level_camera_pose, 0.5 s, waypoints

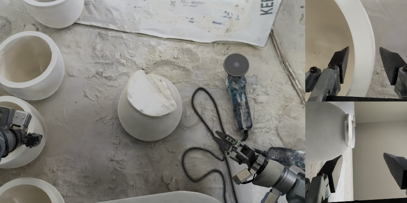R 191 990 240, -80 0 60, 0 -100 0, 61. L -375 1048 254, 6 95 30, 98 1 -21, 44. Camera 1201, 0 94 33, 100 0 0
R548748310420500560500400500061 L406762314506595530598501479044

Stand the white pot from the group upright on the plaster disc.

R551746308420499560500400500061 L407763314506595530598500479042
